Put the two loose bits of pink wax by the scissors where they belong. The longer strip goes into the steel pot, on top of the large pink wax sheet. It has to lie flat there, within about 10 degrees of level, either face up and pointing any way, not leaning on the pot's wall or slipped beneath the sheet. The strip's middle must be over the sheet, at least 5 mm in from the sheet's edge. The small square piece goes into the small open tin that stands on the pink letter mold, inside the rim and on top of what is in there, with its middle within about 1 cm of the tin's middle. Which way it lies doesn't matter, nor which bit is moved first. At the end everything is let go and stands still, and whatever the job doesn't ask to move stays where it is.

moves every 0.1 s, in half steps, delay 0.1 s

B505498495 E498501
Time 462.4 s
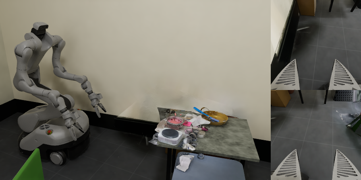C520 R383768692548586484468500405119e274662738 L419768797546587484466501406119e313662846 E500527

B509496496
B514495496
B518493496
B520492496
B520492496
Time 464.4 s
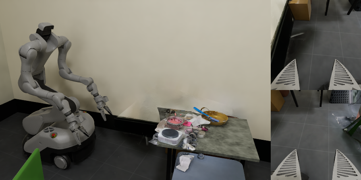C520 R396768675547586483465500406119e289662726 L436768779546587482463501407119e332662832 E500527

B521492496
B521492496
B521492496
B521492496
B521492496
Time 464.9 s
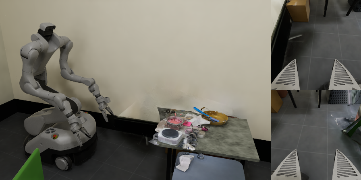C520 R400768670547586482464500407119e293662722 L441768774545587482462501408119e337662828 E500527

B521491496
B521491496
B521491496
B521491496
B521492496
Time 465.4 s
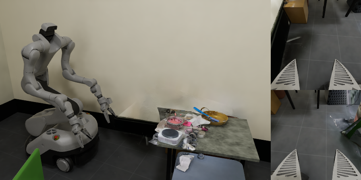C520 R404768665547586482463500407119e297662718 L446768768545587481461501408119e342662823 E500527

B521492496
B521492496
B521492496
B521492496
B521492496
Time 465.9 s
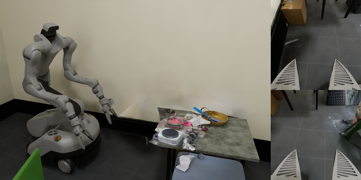C520 R407768660547586481462500407119e302662714 L451768763545587481460501408119e348662819 E500527

B521491496
B521491496
B521491496
B521492496
B521492496
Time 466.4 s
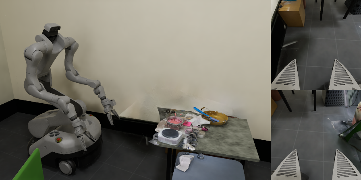C520 R411768655547586481461500408119e306662710 L455768757545587480459501409119e353662814 E500527

B521492496
B521492496
B520492496
B520491496
B520491496
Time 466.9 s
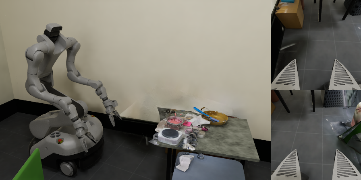C520 R415768650546586480460500408119e310662706 L460768751545587480458501409119e358662810 E500527

B521491496
B521492496
B521492496
B521492496
B521492496
